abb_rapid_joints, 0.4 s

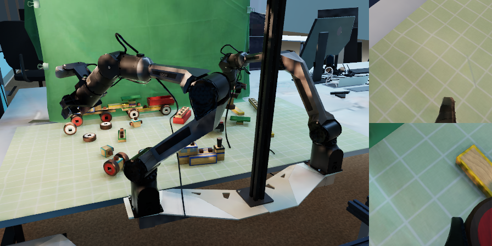R joints 19 125 -107 -35 57 72, 532 -235 113, 49 -36 -79, -62 -79 -2, 51. L joints 45 42 -41 -4 44 5, 174 455 225, 55 50 -66, 65 -76 -3, 52. Camera -689 424 499, 88 -31 -36, -33 -94 0
T_ROB_R: MoveAbsJ [18.6,124.7,-107.2,-34.7,57.1,71.5], vmax, fine, tool0;
T_ROB_R: g_MoveTo 51.2;
T_ROB_L: MoveAbsJ [44.9,42.5,-40.6,-3.6,44.5,5.2], vmax, fine, tool0;
T_ROB_L: g_MoveTo 51.8;

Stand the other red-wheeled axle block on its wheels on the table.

T_ROB_R: MoveAbsJ [18.0,112.4,-97.6,-19.1,57.5,58.2], vmax, fine, tool0;
T_ROB_R: g_MoveTo 39.6;
T_ROB_L: MoveAbsJ [33.9,47.9,-47.8,-5.9,47.5,8.5], vmax, fine, tool0;
T_ROB_L: g_MoveTo 52.5;
